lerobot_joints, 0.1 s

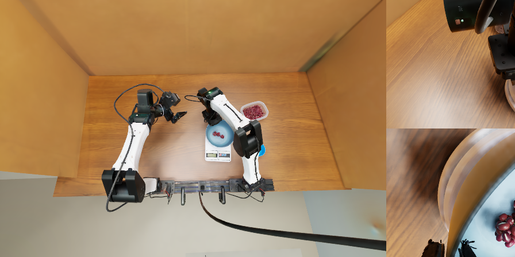R joints 28 127 111 -85 0 87, 344 -68 91, -15 -9 -98, -83 -53 17, 14. L joints -3 86 67 -24 48 37, 385 105 242, 45 -77 -46, -87 -49 -2, 95. Camera 36 43 898, 33 0 -95, -2 -100 -1
{"right_j1.pos": 28.4, "right_j2.pos": 127.2, "right_j3.pos": 110.6, "right_j4.pos": -85.3, "right_j5.pos": 0.1, "right_j6.pos": 87.0, "right_grip.pos": 15, "left_j1.pos": -2.7, "left_j2.pos": 86.4, "left_j3.pos": 66.8, "left_j4.pos": -23.5, "left_j5.pos": 47.8, "left_j6.pos": 37.0, "left_grip.pos": 99}

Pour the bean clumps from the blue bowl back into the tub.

{"right_j1.pos": 28.5, "right_j2.pos": 127.0, "right_j3.pos": 110.0, "right_j4.pos": -84.9, "right_j5.pos": 0.1, "right_j6.pos": 87.0, "right_grip.pos": 0, "left_j1.pos": -2.7, "left_j2.pos": 86.4, "left_j3.pos": 66.8, "left_j4.pos": -23.5, "left_j5.pos": 47.8, "left_j6.pos": 37.0, "left_grip.pos": 100}
